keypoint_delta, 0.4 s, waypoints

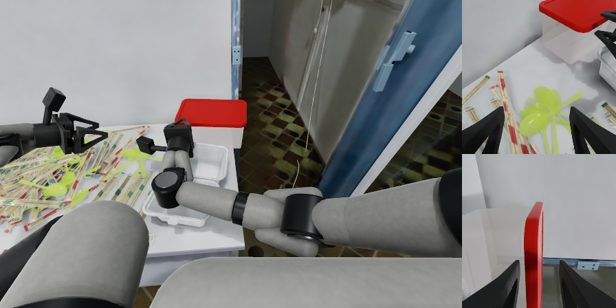R -147 388 497, -5 7 100, 0 -100 7, 34. L -370 365 448, 64 41 65, 71 -1 -70, 59. Base. Camera 510, -1 72 70, 100 1 0

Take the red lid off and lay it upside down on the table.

R499505511501501499501511500 L500499500503500498497500504
